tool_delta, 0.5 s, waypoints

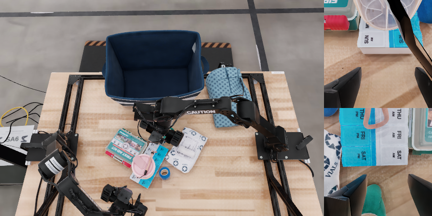R -25 944 307, -17 97 -18, -87 -6 49, 44. L -132 965 91, 30 73 61, 88 3 -48, 58. Camera 1015, -1 90 43, 100 1 0

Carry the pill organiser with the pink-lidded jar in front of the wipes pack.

R496497525500500500499 L501500525498501501499
